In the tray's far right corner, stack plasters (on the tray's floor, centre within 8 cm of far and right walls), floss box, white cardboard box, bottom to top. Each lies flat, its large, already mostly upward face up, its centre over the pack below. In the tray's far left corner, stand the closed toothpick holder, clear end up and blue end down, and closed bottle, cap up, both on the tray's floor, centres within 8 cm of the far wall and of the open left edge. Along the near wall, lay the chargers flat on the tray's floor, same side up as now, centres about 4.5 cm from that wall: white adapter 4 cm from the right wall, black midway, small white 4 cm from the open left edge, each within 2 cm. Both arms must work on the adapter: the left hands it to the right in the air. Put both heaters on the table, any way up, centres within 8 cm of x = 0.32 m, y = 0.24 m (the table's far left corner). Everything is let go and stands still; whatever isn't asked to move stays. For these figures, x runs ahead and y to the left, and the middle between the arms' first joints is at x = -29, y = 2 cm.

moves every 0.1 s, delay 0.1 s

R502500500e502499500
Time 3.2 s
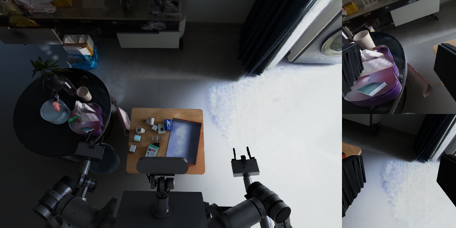C570 R616813311504537593596473506072e622751179 L391805331502539592595527486072e388766191

R506499501499498498500e509497502 L502501500
R513499500498497496500e517494503 L503500500
R520499500498496494500e523490504
R526498501497496493500e530487507
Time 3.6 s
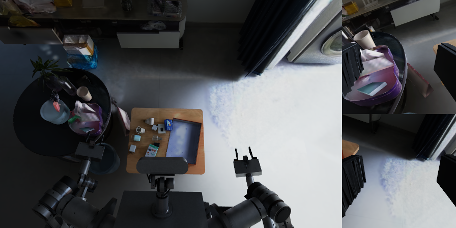C570 R620813311504539592595471508072e627748179 L391805331502539592595527486072e388766191

R532496503496495492500e536482510
R535494505495494491500e541477514
R536492508495493490500e544473518
R535489512495493490500e546469524
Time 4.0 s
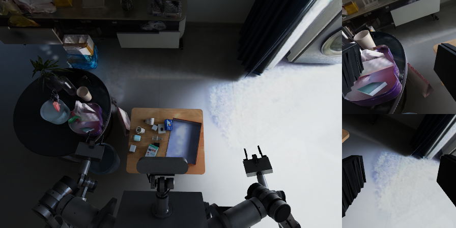C570 R635812312503545589591462516072e642740184 L391805331502539592595527486072e388766191

R533486517494492490500e547464530
R527483522494491490500e549459539
R520481527495489490500e548455548
R515478535495488488500e547450559
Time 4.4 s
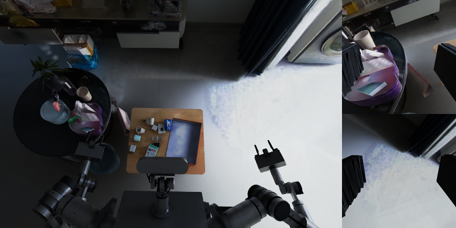C570 R649806319501552586584453527072e660727196 L391805331502539592595527486072e388766191

R501480539494487488500e539453566
R486485539494486491500e528459568
R473491537494486494500e519464572
R461497536494487495500e510470576
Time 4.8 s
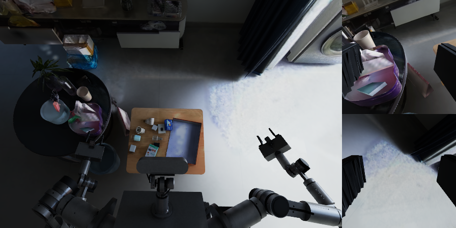C570 R649799335494559580572447545072e675710223 L391805331502539592595527486072e388766191

R447504532494486497500e502477579
R435510525493486499500e493485580
R426517517492486500500e485493578
R418523507492486502500e478501576
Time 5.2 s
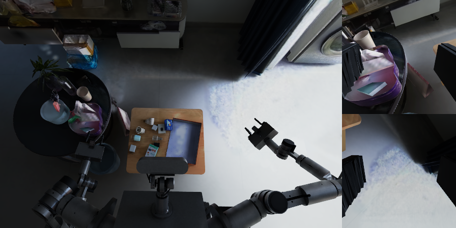C570 R628801348482567572561450561072e675701255 L391805331502539592595527486072e388766191

R414527497492487504500e471509571
R411532485490488505500e466516565
R410530477490489506500e463522557
R411529467490490507500e461527549
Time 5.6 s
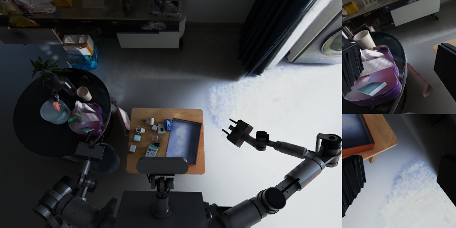C570 R593812348467573560554463576072e664705283 L391805331502539592595527486072e388766191

R415528459489491507500e460530541
R420525454489492507500e460531534
R428521452489493507500e462531526
R436517451490494507500e465529519
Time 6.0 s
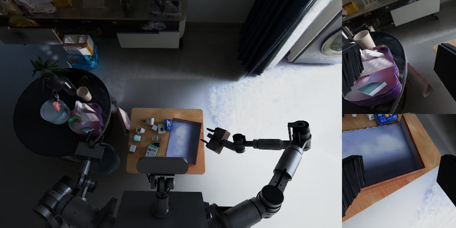C570 R559822333453577544549481585072e648717300 L391805331502539592595527486072e388766191

R444513454491496507500e468527514
R453509458492496505500e472524510
R463506465494496504500e478519506
R473503473496497503500e484514504
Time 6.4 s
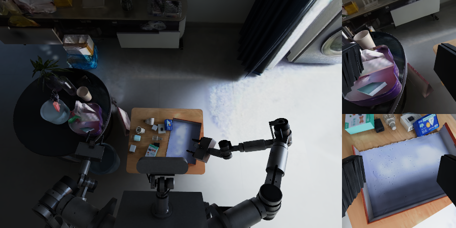C570 R538828317445577532546496588072e637727305 L391805331502539592595527486072e388766191

R484502483497498502500e490508502
R493500492e496503501
R497499496
R498499497
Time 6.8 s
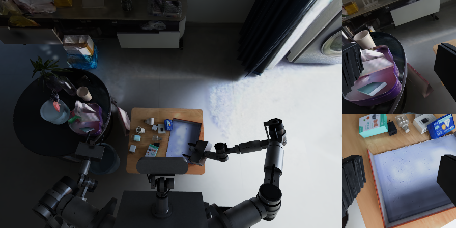C570 R533828312443577529545500589072e633730306 L391805331502539592595527486072e388766191

R498500496
R498500497
R498499497
R499499498
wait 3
L508506501499501498500e500502502
L530522502495502493500e500506509
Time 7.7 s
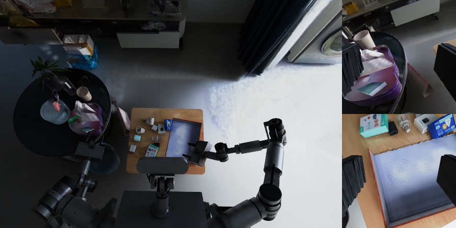C570 R533828311443577529545501589072e633730306 L391805331503539592595527486072e388767191

L559541501490504488500e501512517
L585553498486507486500e501517525
L601559490483508485500e502520532
L607560480482509488500e504520536
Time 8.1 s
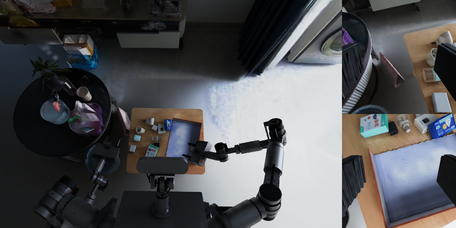C570 R532828311443577528545501589072e633730306 L419824329516553583597506477072e389772199

L601559471482509493500e505519539
L587556466483508498500e506518541
L566550465486507504500e506515540
L544543470490505507500e506511536
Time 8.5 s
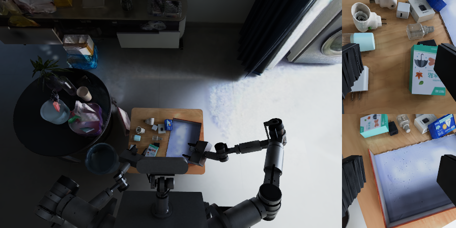C570 R532828311443577528545501589072e633730306 L458850316529572563594491467072e391779214

L526534478495503508500e506508530
L512524486498502507500e504505523
L505514493499501505500e503503514
L501505499e502501506
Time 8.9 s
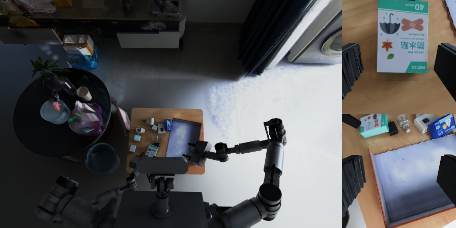C570 R532828311443577528545501589072e633730306 L467863307523579556593498465072e393783225

hold
hold
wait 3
L501501501
L502502502
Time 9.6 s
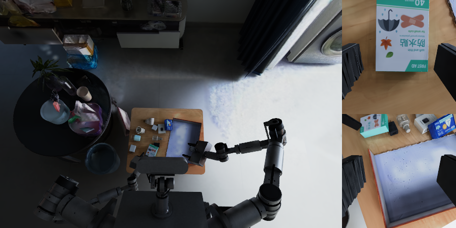C570 R532828311443577528545501589072e633730306 L468864307522580556593499465072e394783227

L502502502501501500500
L502503502
L501502501
L502501502
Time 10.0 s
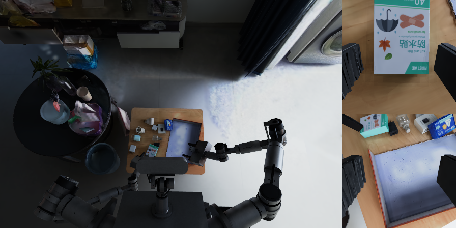C570 R532828311443577528545501589072e633730306 L468865307523579557593499464072e394783228

L502502502e498501509
L502503502e498501510
L502502503
L502502502501500500500
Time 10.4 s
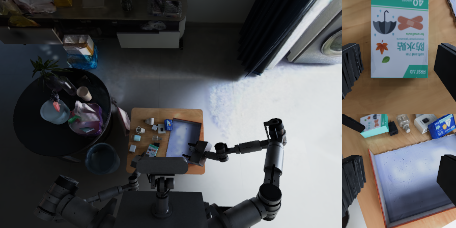C570 R532828311443577528545501589072e633730306 L469866308523579557593499464072e394783230

hold
hold
hold
hold
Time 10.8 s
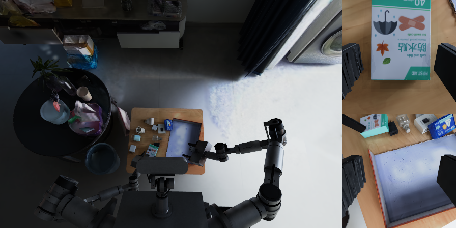C570 R532828311443577528545501589072e633730306 L469866309523579557593500464072e394784231

L501501499
L501501499
L500504499
L500506500
L500507500
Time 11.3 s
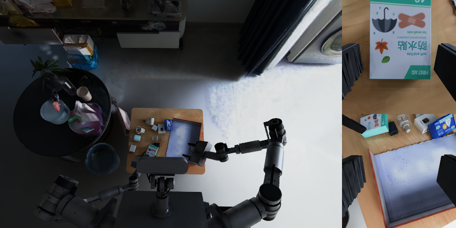C570 R532828311443577528545501589072e633730306 L469867308523579557593500464072e394784231

L501507500
L500509500
L500511500
L500512500e501501510
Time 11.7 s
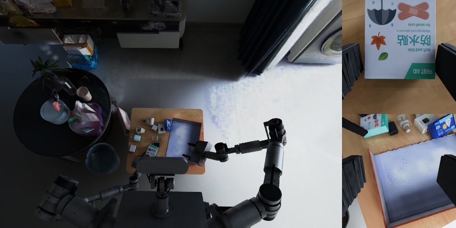C570 R532828311443577528545501589072e633730306 L469871308523579557593500464072e395784232

L500512500e501501510
L500506501501501501460
L500502501500500501460
L500500500500500500460
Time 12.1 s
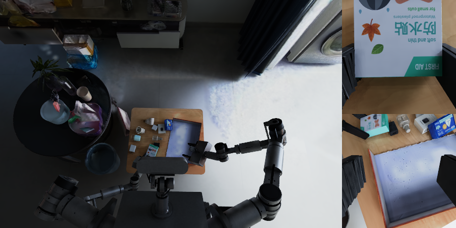C570 R532828311443577528545501589072e633730306 L470874308523579557593500464066e396784234

L501500500500500500460
L500500500500500500460
L500490500
L499480500
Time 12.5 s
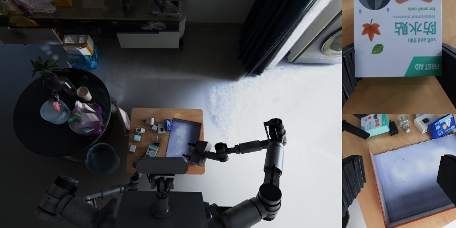C570 R532828311443577528545501589072e633730306 L470873309523579558593500463066e396784235

L503479500500508502490
L505484500499515505490
L507485502499517506490
L509484503499517506490
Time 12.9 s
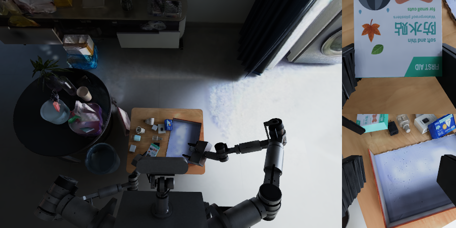C570 R532828311443577528545501589072e633730306 L471866308527581553586504450066e391784236

L509484504499517505490
L509484504499517505490
L509484504500517506490
L510484504500518506490
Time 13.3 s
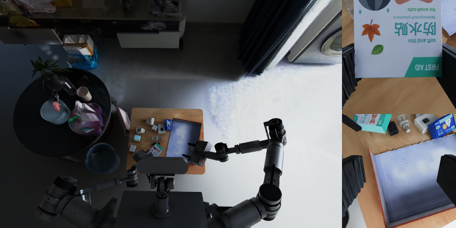C570 R532828311443577528545501589072e633730306 L475860309532584544570510429066e388784245

L510484504499518505490
L510484504499517505490
L510484504500517506490
L510484504500517506490
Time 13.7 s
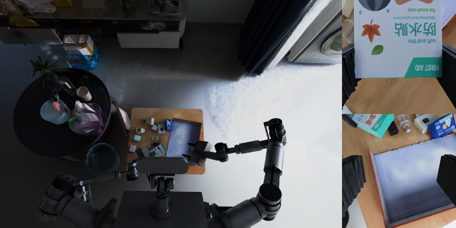C570 R532828311443577528545501589072e633730306 L479853310535588533547514413066e387782257

L510484505500517505490
L510485505499517505490
L509485505499517506490
L510484505500518506490
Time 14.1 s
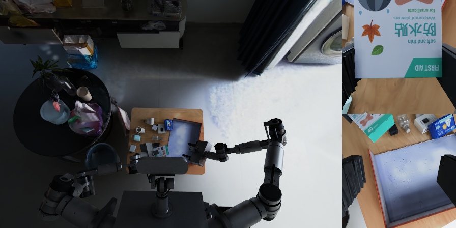C570 R532828311443577528545501589072e633730306 L483847311534591523521516404066e390779268

L510485504500515505490
L508487504500512504490
L504493503500507502490
L502498502
